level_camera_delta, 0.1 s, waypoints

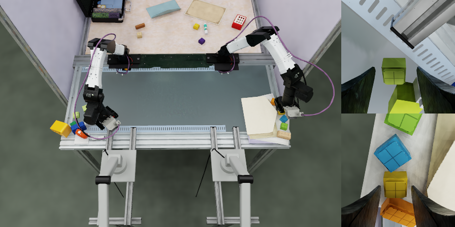R 592 1271 666, 8 92 -38, -100 6 -6, 44. L -360 1298 616, 18 97 -16, -70 1 -71, 61. Camera 1318, 0 89 45, 100 1 0

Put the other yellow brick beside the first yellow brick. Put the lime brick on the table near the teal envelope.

R500500500500500499501 L500502502501500500501
